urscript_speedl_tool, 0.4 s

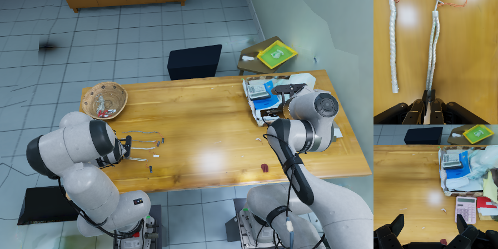R 360 831 509, -4 88 48, 100 1 8, 89. L -399 1209 452, 0 100 0, 2 0 -100, 9. Camera 1227, -2 88 48, 100 2 0

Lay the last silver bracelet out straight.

speedl(in_tool([0.000, 0.000, 0.000, 0.00, 0.00, 0.00]), a=5) # right
rq_move(0) # right
speedl(in_tool([0.001, 0.002, 0.001, -0.01, 0.00, 0.00]), a=5) # left
rq_move(185) # left
